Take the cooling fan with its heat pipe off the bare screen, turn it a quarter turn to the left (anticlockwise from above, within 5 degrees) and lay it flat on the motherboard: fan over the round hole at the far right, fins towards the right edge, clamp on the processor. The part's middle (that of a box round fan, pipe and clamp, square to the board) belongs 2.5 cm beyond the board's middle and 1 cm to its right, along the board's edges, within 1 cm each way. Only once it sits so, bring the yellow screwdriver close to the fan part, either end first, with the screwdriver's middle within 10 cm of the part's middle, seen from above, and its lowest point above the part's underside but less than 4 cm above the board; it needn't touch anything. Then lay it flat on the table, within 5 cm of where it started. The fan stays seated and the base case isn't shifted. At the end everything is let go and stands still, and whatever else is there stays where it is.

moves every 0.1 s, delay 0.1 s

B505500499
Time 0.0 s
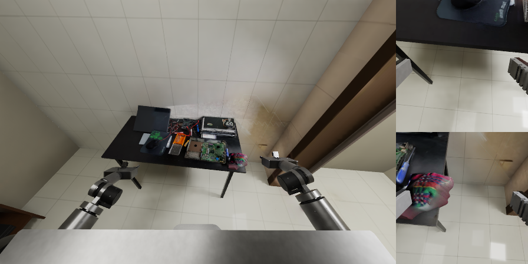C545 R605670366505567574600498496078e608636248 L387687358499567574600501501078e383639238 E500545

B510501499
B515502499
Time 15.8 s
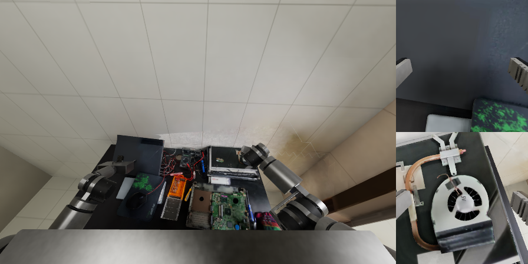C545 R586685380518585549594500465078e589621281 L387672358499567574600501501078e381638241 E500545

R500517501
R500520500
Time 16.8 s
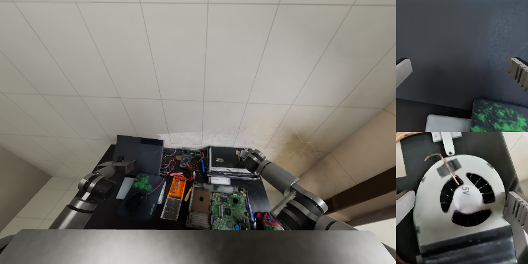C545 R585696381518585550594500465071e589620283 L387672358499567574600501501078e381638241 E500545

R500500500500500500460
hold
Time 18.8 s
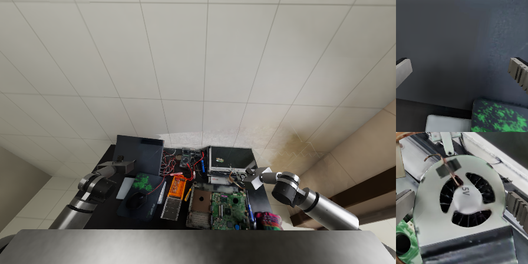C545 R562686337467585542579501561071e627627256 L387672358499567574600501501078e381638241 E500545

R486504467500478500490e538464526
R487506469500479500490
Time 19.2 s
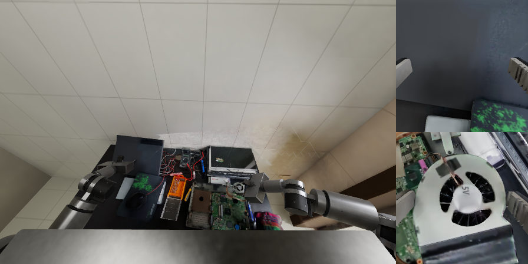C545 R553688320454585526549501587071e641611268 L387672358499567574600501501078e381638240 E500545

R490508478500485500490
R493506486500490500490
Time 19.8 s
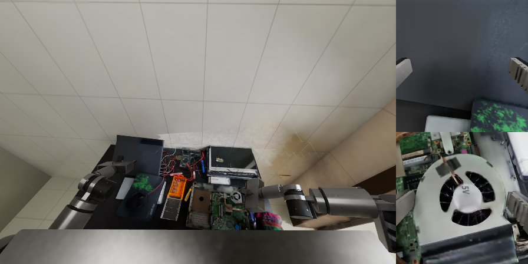C545 R549691312450585518534501594071e642604276 L387672358499567574600501501078e381638241 E500545

hold
hold
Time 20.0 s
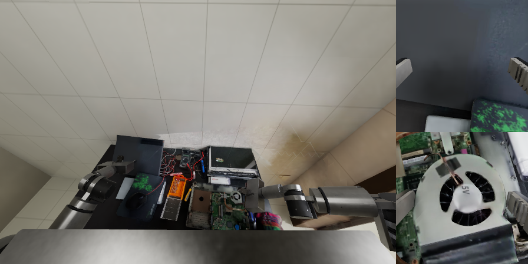C545 R549691312450585518534500594071e642603277 L387672358499567574600501501078e381638241 E500545

hold
R500506501
R500512501500501500490
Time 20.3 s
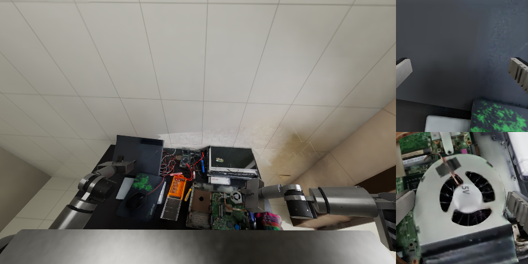C545 R550692313450585518534500594071e642604276 L387672358499567574600501501078e381638241 E500545

R501519501
R500525501500501500490e491505505
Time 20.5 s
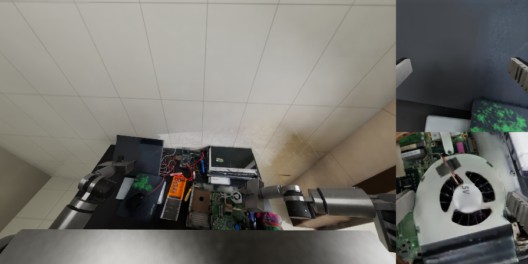C545 R550696314450585519535500594071e641605276 L387672358499567574600501501078e381638241 E500545

R500521501e492501508
R500515501
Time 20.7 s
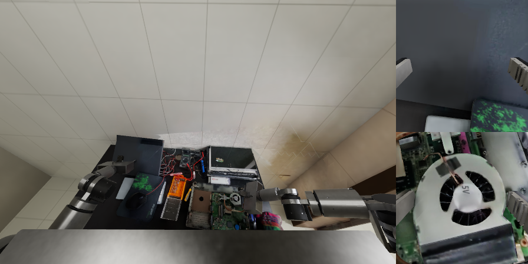C545 R550700313450585519536501593071e640606277 L387672358499567574600501501078e381638241 E500545

R499510501
R499508500
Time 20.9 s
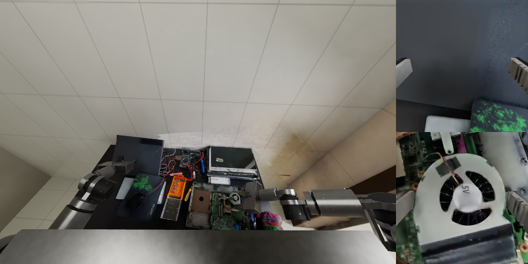C545 R550703314451585519536500593071e638606278 L387672358499567574600501501078e381638241 E500545

R500504500500500500514
R500502499500500500507e499496505
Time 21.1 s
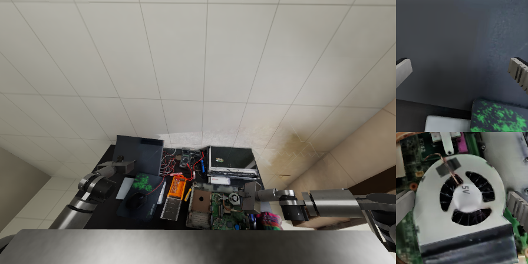C545 R550704314450585519536500593074e638607278 L387672358499567574600501501078e381638241 E500545

Re499496506
hold
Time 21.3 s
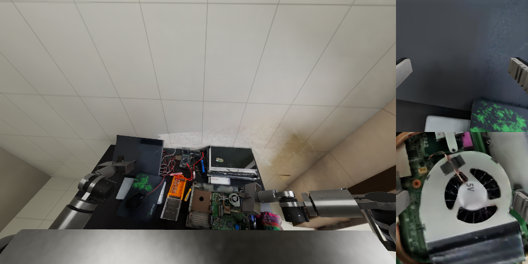C545 R550705313450585519536501593080e638607278 L387672358499567574600501501078e381638241 E500545

hold
hold
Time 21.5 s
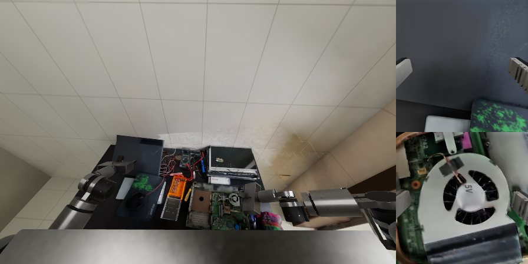C545 R550705313450585519536500593078e637606279 L387672358499567574600501501078e381638241 E500545

hold
hold
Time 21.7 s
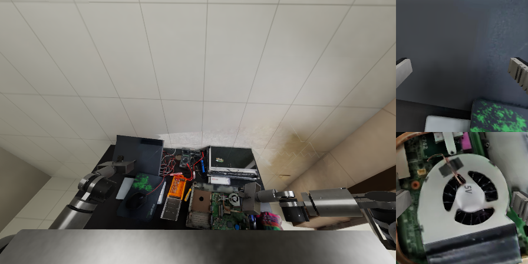C545 R550705313450585519536500593078e637606279 L387672358499567574600501501078e381638241 E500545

hold
hold
hold
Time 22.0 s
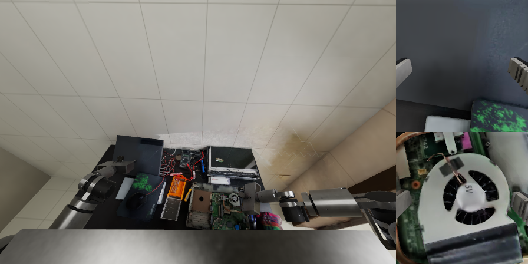C545 R550705313450585519536500593078e637606279 L387672358499567574600501501078e381638241 E500545

R500493500 L506502497500501500460
R500486500 L512503495499501500460
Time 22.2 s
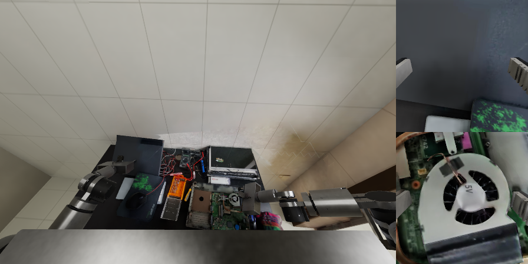C545 R549703313450584519535500594078e638605279 L388672358499567575600501501057e381639240 E500545

R505478502500502500500 L525506491498502500463
R509471503 L537509486497503500479
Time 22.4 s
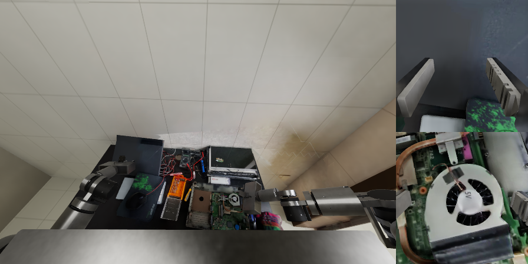C545 R550699313450584519536500593078e640603279 L393673356500568574600501499027e384639240 E500545

R522476508500506500500e520477500 L547512481496504499494
R534483512500509500500e524479492 L554514479496505499500
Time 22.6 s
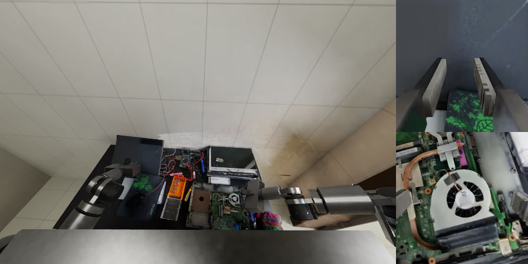C545 R552694314450584520539501592078e643600279 L400675354502569572600501497022e388639238 E500545

R543483515501510499500 L555514478496506499500e515501491
R548482515500512499500 L556514478496506499500e509501495
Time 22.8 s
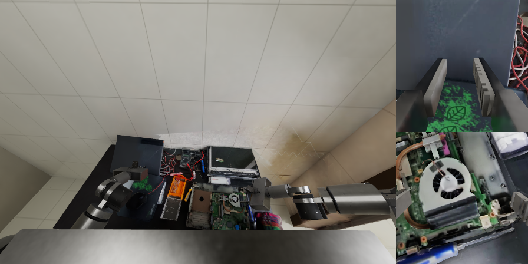C545 R563689317453585525547500588078e650594276 L416678348507572569600498492021e394640236 E500545

R541485512500510500500 L555515478496505500500
R532488511500508500500 L555514478496505500500
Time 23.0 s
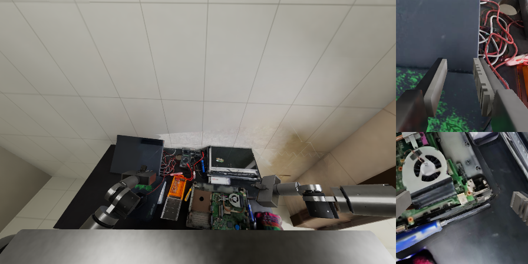C545 R572686320455585528554500584078e655590272 L428682343509574567599499488021e398640235 E500545

R521493507500505500500 L555513478496506500500e511500502
R513496504501503500500 L556513478496505500500e506500508
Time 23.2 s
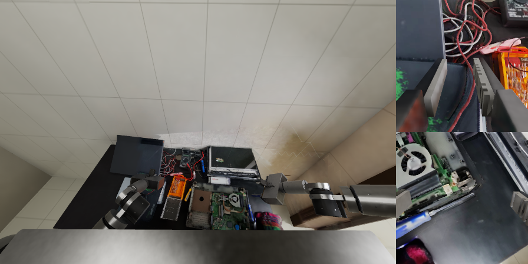C545 R577684322456585531557500582078e657588270 L441685337513577563599497484021e402639234 E500545

R506498501 L554514478496506500500
L555514479497506499500
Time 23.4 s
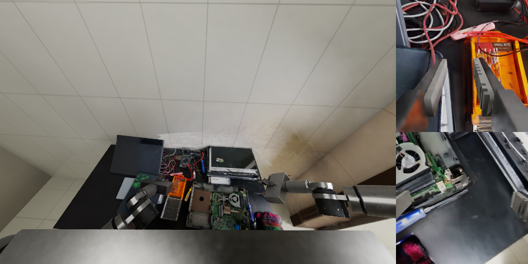C545 R579683322457584531558500581078e658587269 L452689333515579560598497479021e405639235 E500545

L552512480497505500500
L549511481496505500500e512497516
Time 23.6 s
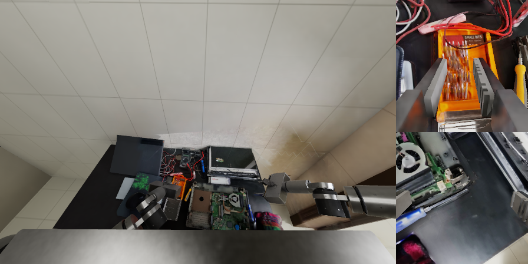C545 R578683322457584531558500581078e658587269 L464691329517580558597497475021e409638237 E500545

L539509486497503499500e504499519
L529507490499503500500
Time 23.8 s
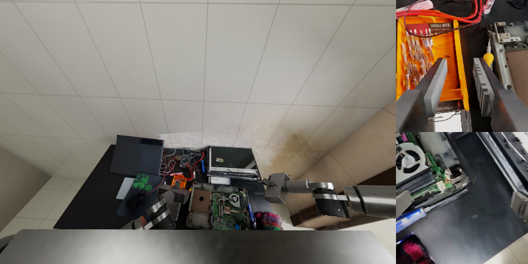C545 R578683322457584531558500581078e658587269 L473694325520581555596495473021e412637239 E500545

L520504493499502500500
L512502496
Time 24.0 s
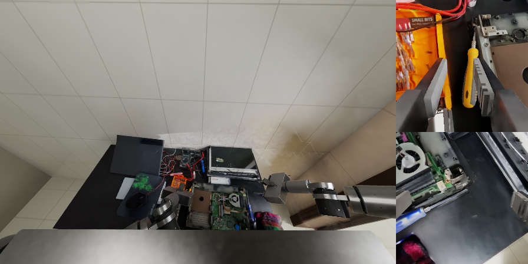C545 R578683322457584531558500581078e658587269 L477695323520582554596495472021e413637240 E500545

L506501498e498500507
Le495501507
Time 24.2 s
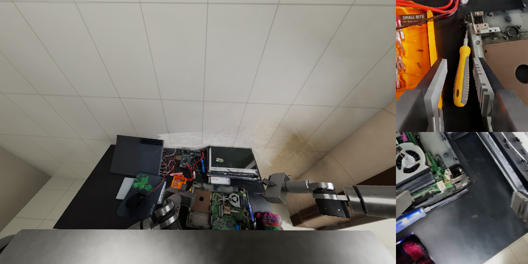C545 R578683322457584531558500581078e658587269 L480695322521582554596494472021e414636241 E500545

hold
hold
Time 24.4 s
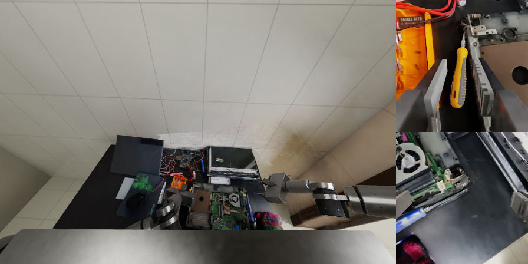C545 R578683322457584531558500581078e658587269 L479695322521582554596494472021e414637242 E500545

hold
L498505496
L496510493
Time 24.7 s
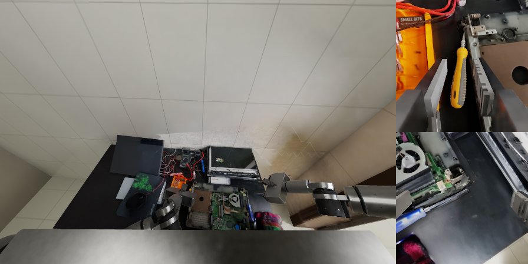C545 R579683322457584532558500581078e658587269 L479695323521582554596494472021e414637242 E500545

L495516491
L495521488
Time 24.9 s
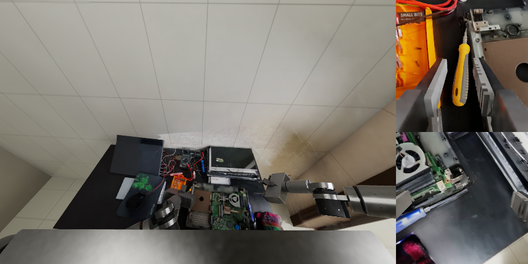C545 R579683322457584532558500581078e658587269 L478698321521581554596494472021e412637241 E500545

L497517493
L499511499
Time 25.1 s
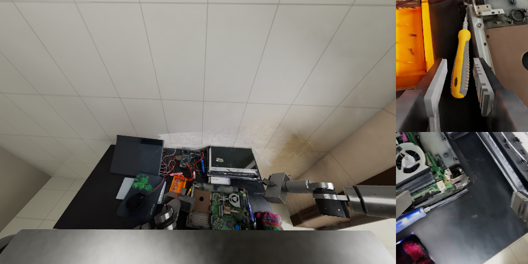C545 R579683322457584532558500581078e658587269 L478702318521582554596494471021e411638239 E500545

L499505500
hold
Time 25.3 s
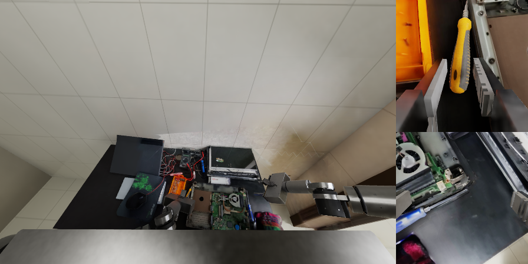C545 R579683322457584531558500581078e658587269 L478704318521582554596494471021e411638239 E500545

hold
hold
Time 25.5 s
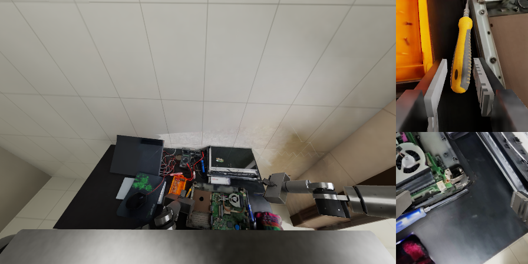C545 R579683322457584532558500581078e658587269 L477704318521582554596494471021e411638239 E500545

L500504500
L500508500
L500509501
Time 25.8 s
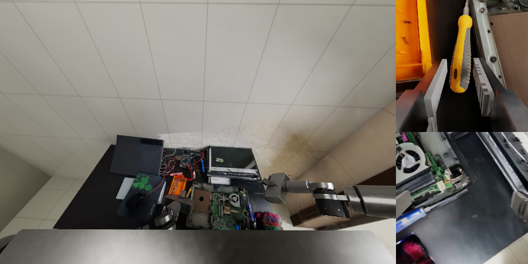C545 R579683322457584532558500581078e658587269 L478706318521582554596494471021e411638239 E500545

L500509500
L500509500
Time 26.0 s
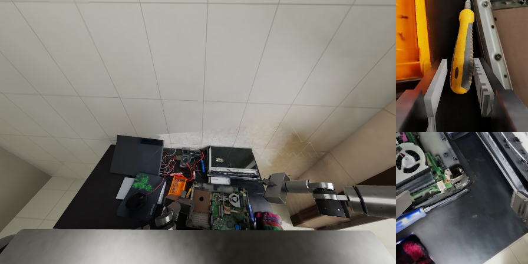C545 R578683322457584532558500581078e658587269 L477707318521582554596494471021e411638240 E500545

L500508500
L500504501500499500479
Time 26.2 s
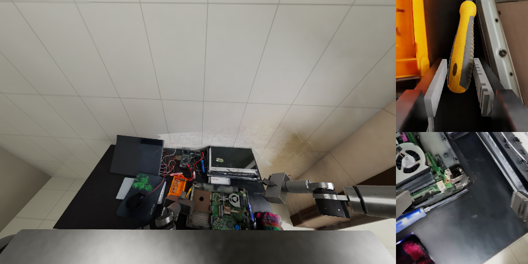C545 R578683322457584532558500581078e658587269 L477710317521582554596495471021e411638240 E500545

L500501501500499500479
L500500500500500500482
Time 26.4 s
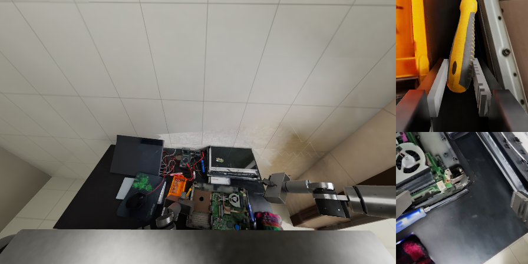C545 R578683322457584532558500581078e658587269 L477710318520582554596495472019e411638240 E500545

L500500500500500500482
L500500500500500500482
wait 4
L500494500
L500487500
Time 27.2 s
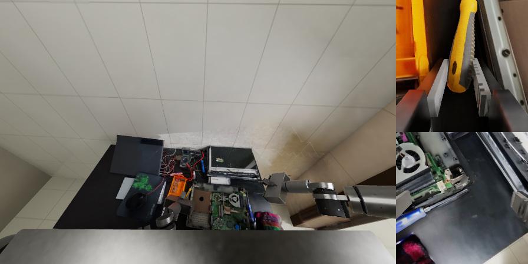C545 R578683322457584532558500581078e658587269 L477709318520582554596495472019e411638240 E500545

L500481500
L500476500
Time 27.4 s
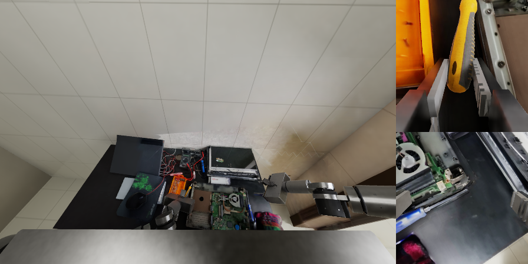C545 R578683322457584532558500581078e658587269 L477704319520581555596495472019e411638240 E500545

L500482499
L500489499
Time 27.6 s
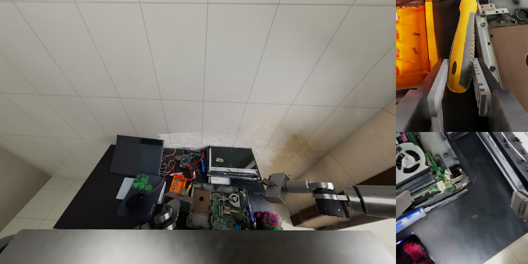C545 R578683322457584532558500581078e658587269 L477699319520581555596495473019e411638239 E500545

L500495500
hold
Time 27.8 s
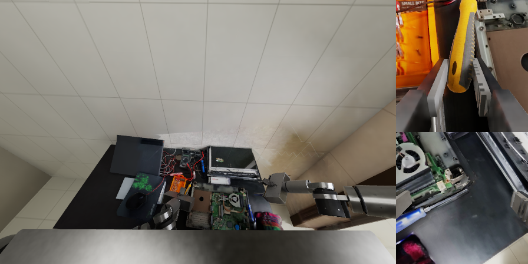C545 R578683322457584532558500581078e658587269 L477698319520581555596495473019e411638239 E500545

hold
hold
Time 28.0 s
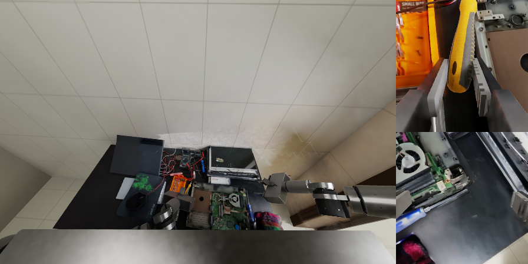C545 R579683322457584532558500581078e658587269 L477698319520581554596495473019e411638239 E500545

L505501497498502498490
L511501494497504496490
L524501489494507491490
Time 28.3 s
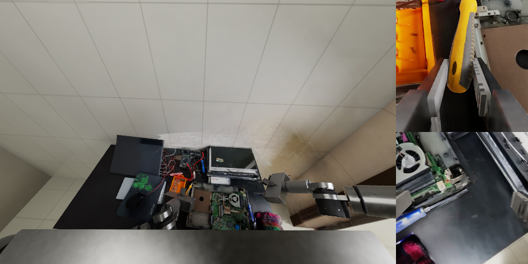C545 R579683322457584532558500581078e658587269 L479699317524582551595491470019e411638239 E500545

L535502484490511486490
L544501480487514483490
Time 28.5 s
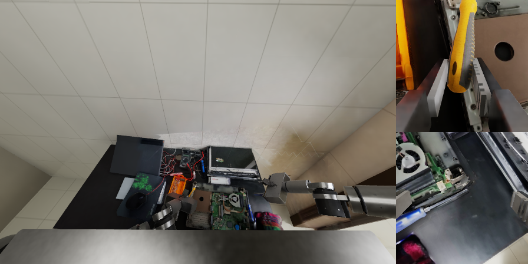C545 R578683322457584532558500581078e658587269 L488699313537583542590479462019e410638241 E500545

L550501476486516481490
L548500478486515481490
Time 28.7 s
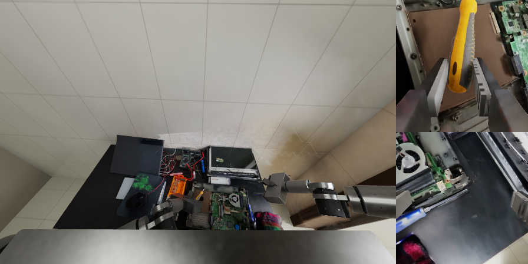C545 R579683322457584532558500581078e658587269 L499699307554580528580462454019e409637247 E500545

L544500480487514482490
L535499485490511486490
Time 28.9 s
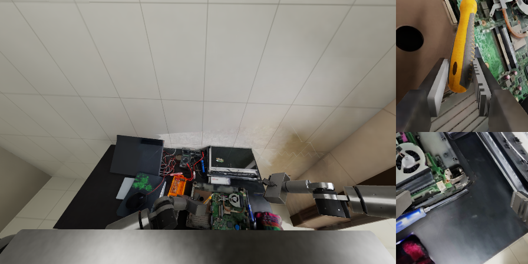C545 R579683322457584532558500581078e658587269 L509699303567573513568447450019e408636254 E500545

L527499489492508489490
L518500493495505493490
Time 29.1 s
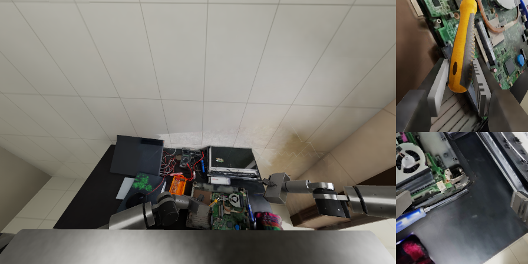C545 R579683322457584532558500581078e658587269 L514700300573568504560438449019e409634259 E500545

L511499496496503496490
L506499498498502498490
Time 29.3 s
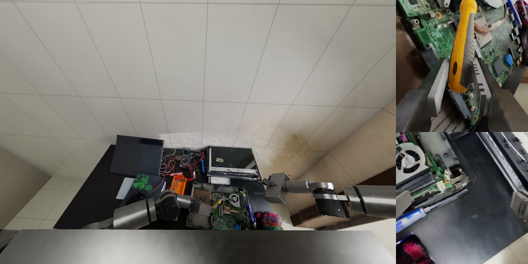C545 R579683322457584532558500581078e658587269 L517700299575566500557435450019e410633262 E500545

Le504501496
Le503502494
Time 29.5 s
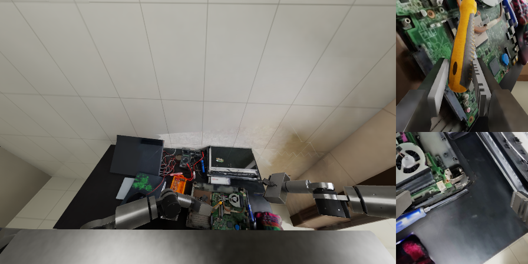C545 R579683322457584532558500581078e658587269 L517699300575566500557435449019e411632263 E500545

hold
hold
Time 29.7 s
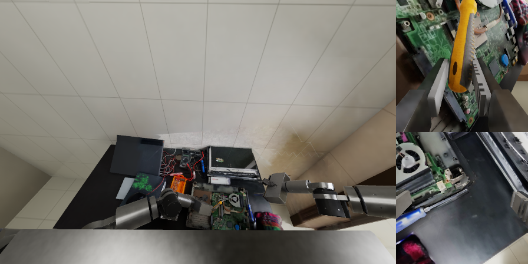C545 R579683322457584532558500581078e658587269 L517699299575566500557435449019e411632262 E500545

hold
L495500502501498502490
L491500504503496504490
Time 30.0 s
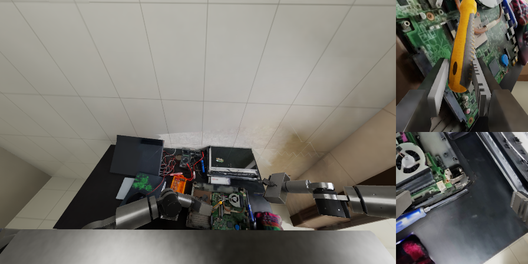C545 R579683322457584532558500581078e658587269 L517698300575566501558436450019e411633261 E500545

L480500509506492508490
L470500514508488512490
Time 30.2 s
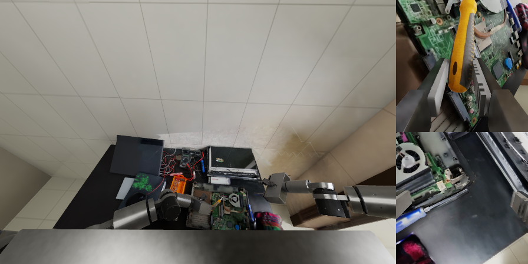C545 R579683322457584532558500581078e658587269 L513698302571570509565441452019e410634257 E500545

L461500518510485516490
L455499520511482518490
